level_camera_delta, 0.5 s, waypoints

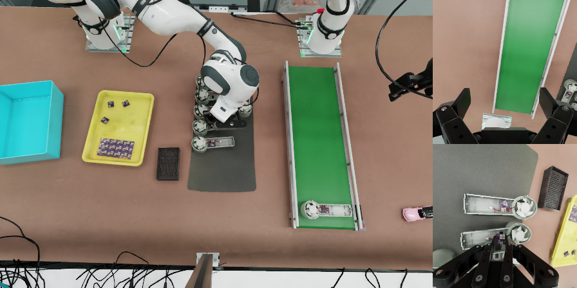R -5 986 432, -31 95 -3, -94 -31 -15, 25. L 491 574 326, 5 100 4, -99 6 -11, 88. Camera 1039, 1 95 32, 100 -1 0

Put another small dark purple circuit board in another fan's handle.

R499509496498500499475 L500500500500500500501
